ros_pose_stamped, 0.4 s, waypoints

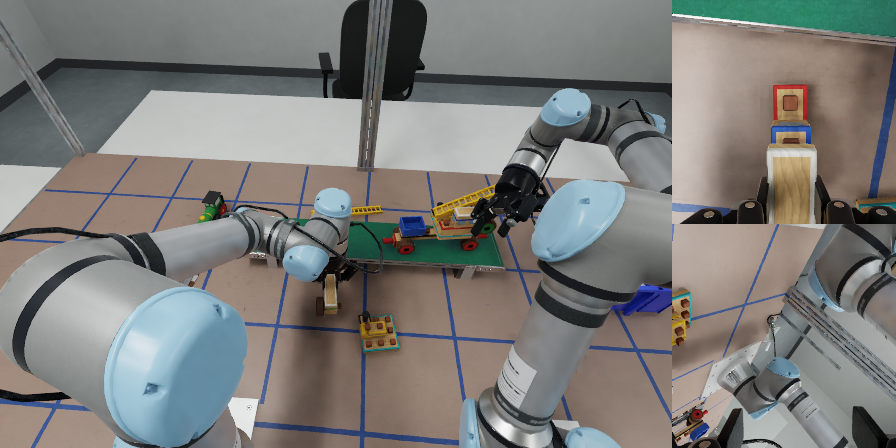R 414 -255 316, -79 52 -34, -58 -43 69, 72. L 396 94 98, -1 2 -100, 10 -99 -2, 32. Camera -110 57 897, 67 3 -74, 6 -100 1
right_pose: {position: {x: 0.4141, y: -0.2551, z: 0.3158}, orientation: {x: 0.625, y: -0.530, z: -0.569, w: 0.070}}
right_gripper: {position: 0.0723}
left_pose: {position: {x: 0.3956, y: 0.0942, z: 0.0976}, orientation: {x: -0.999, y: -0.053, z: 0.005, w: 0.008}}
left_gripper: {position: 0.0315}

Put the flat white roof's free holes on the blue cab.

right_pose: {position: {x: 0.4142, y: -0.2554, z: 0.3156}, orientation: {x: 0.625, y: -0.530, z: -0.569, w: 0.070}}
right_gripper: {position: 0.0721}
left_pose: {position: {x: 0.4026, y: 0.0945, z: 0.0929}, orientation: {x: -0.998, y: -0.057, z: 0.008, w: 0.008}}
left_gripper: {position: 0.0000}
